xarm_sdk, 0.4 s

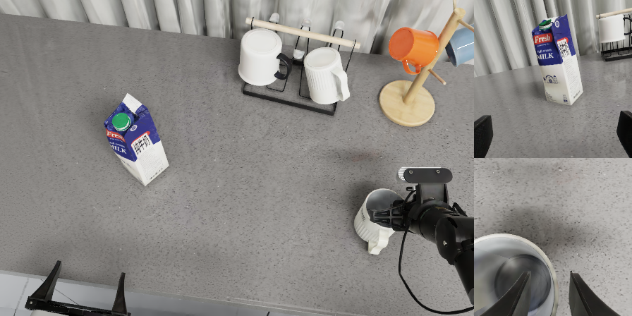R 365 -256 91, 53 6 -84, 11 -99 0, 30. L 180 289 119, 100 -3 -1, -3 -98 -17, 100. Camera 12 40 866, 49 3 -87, 9 -100 2
right.set_servo_cartesian([364.7, -255.6, 90.9, -179.7, -32.5, 6.3])
right.set_gripper_position(255)
left.set_servo_cartesian([180.3, 288.9, 119.3, -93.1, -80.2, -88.7])
left.set_gripper_position(850)

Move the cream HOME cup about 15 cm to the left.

right.set_servo_cartesian([366.1, -256.5, 85.9, -179.8, -32.5, 5.8])
right.set_gripper_position(65)
